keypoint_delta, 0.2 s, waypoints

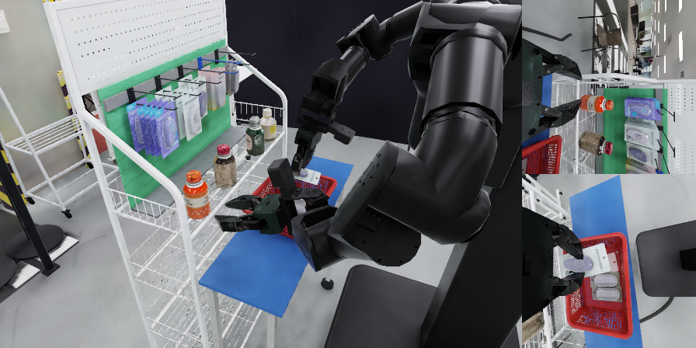R 127 604 967, -15 99 8, -54 -1 -84, 38. L -95 530 659, -86 30 41, 43 0 90, 50. Camera 618, 0 54 84, 100 0 0

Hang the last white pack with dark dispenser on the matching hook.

R500500500492500487508500513 L500500500502500504498500496
